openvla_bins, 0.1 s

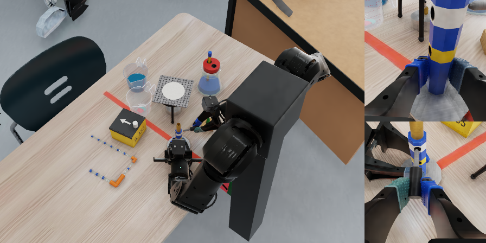R 48 20 1326, -81 49 33, -26 -80 54, 13. L -12 66 1366, 1 -71 71, 100 1 0, 23. Camera 1206, 1 -56 -83

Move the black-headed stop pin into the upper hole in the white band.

126 129 128 128 128 128 23 128 128 128 128 128 128 0
